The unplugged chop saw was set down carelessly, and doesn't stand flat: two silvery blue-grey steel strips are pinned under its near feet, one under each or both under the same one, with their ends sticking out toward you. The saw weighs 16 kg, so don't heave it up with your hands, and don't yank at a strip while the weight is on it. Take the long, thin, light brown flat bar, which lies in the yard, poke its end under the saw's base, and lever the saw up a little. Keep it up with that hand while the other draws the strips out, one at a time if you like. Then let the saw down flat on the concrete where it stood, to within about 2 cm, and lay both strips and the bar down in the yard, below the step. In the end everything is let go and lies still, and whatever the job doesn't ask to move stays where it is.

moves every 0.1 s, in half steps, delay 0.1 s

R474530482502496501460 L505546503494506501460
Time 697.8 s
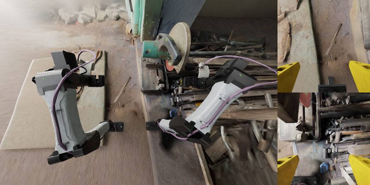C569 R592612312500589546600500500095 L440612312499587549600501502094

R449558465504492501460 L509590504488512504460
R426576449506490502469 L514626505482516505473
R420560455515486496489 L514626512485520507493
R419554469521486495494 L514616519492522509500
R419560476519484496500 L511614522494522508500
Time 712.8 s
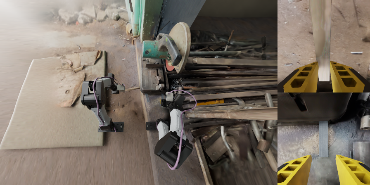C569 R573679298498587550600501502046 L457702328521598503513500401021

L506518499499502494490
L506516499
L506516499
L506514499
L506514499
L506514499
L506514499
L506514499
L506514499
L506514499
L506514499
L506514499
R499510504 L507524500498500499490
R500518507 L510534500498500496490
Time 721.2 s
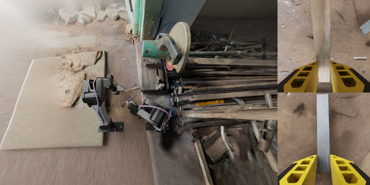C569 R498714283474592528571498570024 L458707328530595503512499401021

R455510534515502520490 L506530499
R459498532514502519490 L506530499
R460496531513502516490 L506530499
R462496530511500515490 L506530499
R467500526511500512490 L504530498
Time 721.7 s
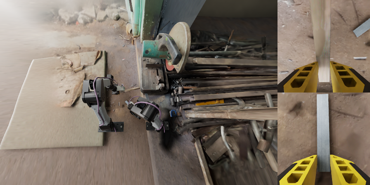C569 R497720284471591531571499570024 L458707328530595503512499401021

R469502525509500511490 L506530499
R469504525509500511490 L506530499
R473506522508500510490 L506530499
R475506522507500507490 L506530499
R478500519505500506490 L506530499
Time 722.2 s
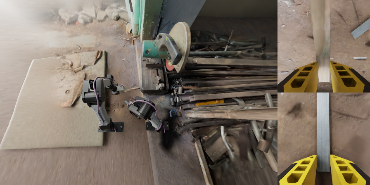C569 R495722285469589532571500570024 L458707328530595503512499401021

R479498517505500506490 L506530499
R481496516504500505490 L506530499
R481496516504500505490 L506530499
R483496515504500505490 L506530499
R483496515504500505490 L504530498
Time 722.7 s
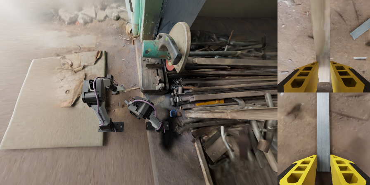C569 R495723285468589533572500570024 L458707328530595503512499401021

R484494513504500505490 L506530499
R488494511 L506530499
R492494509 L506530499
R495496507 L506530499
R495496504 L506530499
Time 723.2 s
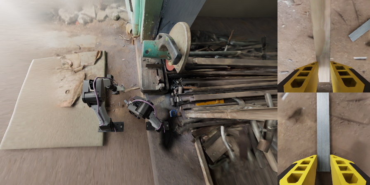C569 R493723286467588534572500570024 L458707328530595503512499401021

R495496504 L506530499
R496498502 L506530499
L504530498
L504530498
L506530499
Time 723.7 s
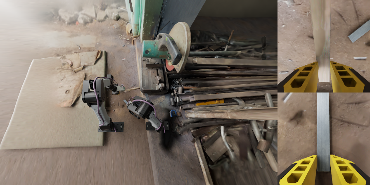C569 R492722287466588534571500570024 L458707328530595503512499401021

L506530499
R500500500500500500522 L504530498
R500500500500500500522 L506530499
R500500500500500500519 L506530499
R504502498 L504530498
R506504495 L506530499
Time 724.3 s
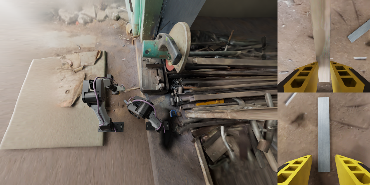C569 R492722287465587535571500570044 L458707328530595503512499401021

R506504495 L506530499
R506486495 L504530498
R507466497 L504530498
R509426494 L506530499
R509392494 L504530498
R513376487 L506530499
R526380479494500491500 L506530499
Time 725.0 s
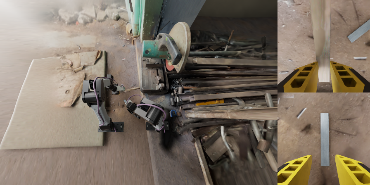C569 R489708289461584538571501570044 L458707328530595503512499401021

R546400471490500483500 L504530498
R554410474488502479500 L504530498
R567424480486504481500 L506530499
R575434486488504482500 L504530498
R591454495487518484500 L504530498
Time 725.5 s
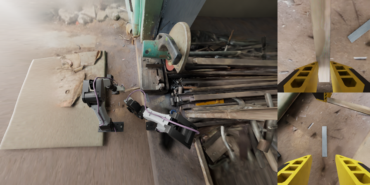C569 R493684289461583539572501569044 L458707328530595503512499401021

R594464497486530485500 L506530499
R603480505486538488500 L506530499
R610486513488544492500 L504530498
R621496522492548494500 L504530498
R626506521491548496500 L506530499
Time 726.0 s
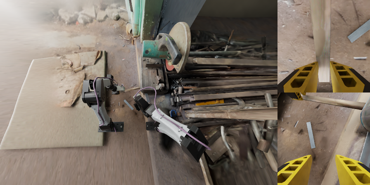C569 R511677293474587543586500552044 L458707328530595503512499401021

R616516512489542495500 L506530499
R599518505489534495500 L506530499
R566512499492522497500 L504530498
R548508497493514500500 L504530498
R526506494494506501500 L506530499
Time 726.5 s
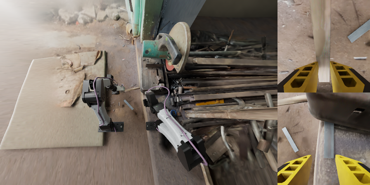C569 R532678298490588546597499524044 L458707328530595503512499401021

R510504490 L506530499
R499504487 L506530499
R499504487 L504530498
R499504487 L504530498
R499504487 L504530498
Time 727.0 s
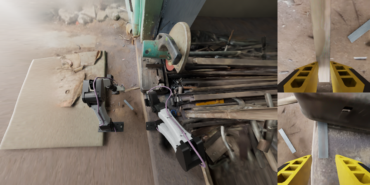C569 R535678299491589545598499521044 L458707328530595503512499401021

R499504487 L506530499
R500502493 L506530499
R501502496 L504530498
L504530498
L504530498
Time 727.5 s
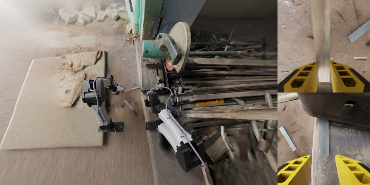C569 R535678297490589544597500522044 L458707328530595503512499401021

L504530498
L506530499
R500514507 L506530499
R498524513 L504530498
R498532518 L504530498
R494526523 L504530498
R494516527508500503500 L504530498
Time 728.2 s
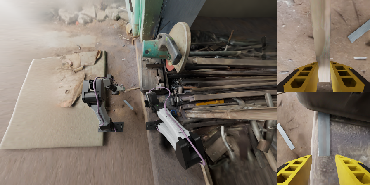C569 R535683297491591541597499523044 L458707328530595503512499401021

R494508527509500504500 L506530499
R496508524509500504500 L506530499
R496510519508500503500 L504530498
R497514515 L504530498
R495512514 L504530498
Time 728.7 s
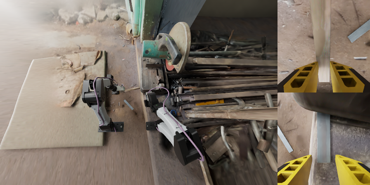C569 R535686298490590542597500523044 L458707328530595503512499401021

R497506515 L504530498
R498504511 L505530496
R499504504 L505530496
R501504503 L504530498
R501504503 L504530498
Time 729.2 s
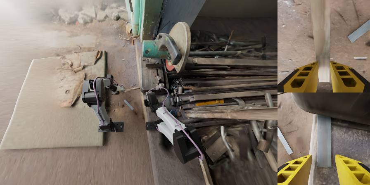C569 R534687300489589544597500523044 L458707328530595503512499401021

R501504503 L505530496
R501504503 L505530496
R502504501 L504530498
R503504499 L504530498
R502504497 L505530496
